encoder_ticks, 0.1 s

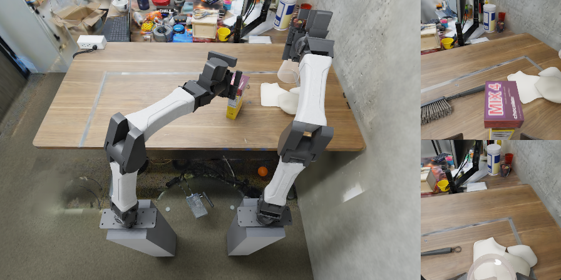R joints -13 107 123 -48 0 0, 485 -362 329, 83 -19 -53, -22 -98 0, 59. L joints -43 112 101 -15 -13 -9, 436 -115 230, 80 -43 -42, -46 -89 4, 74. Camera -185 -34 861, 52 -2 -85, -2 -100 1
1898,3262,3451,1499,2045,2045,59,1559,3317,3195,1881,1898,1947,74

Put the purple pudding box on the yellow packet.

1924,3251,3436,1504,2046,2046,18,1657,3148,3008,1943,2020,2024,74
